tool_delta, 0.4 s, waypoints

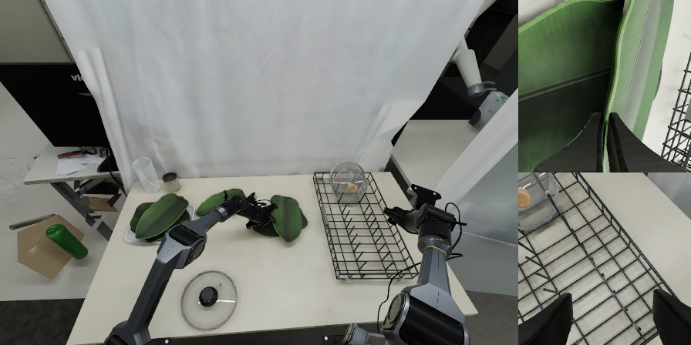R 483 640 410, 29 82 49, 86 1 -51, 62. L 79 859 554, 68 70 20, 68 -71 17, 4. Camera 913, 2 72 70, 100 -3 0

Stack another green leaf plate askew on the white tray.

R500500500500500500501 L494540450502499498496
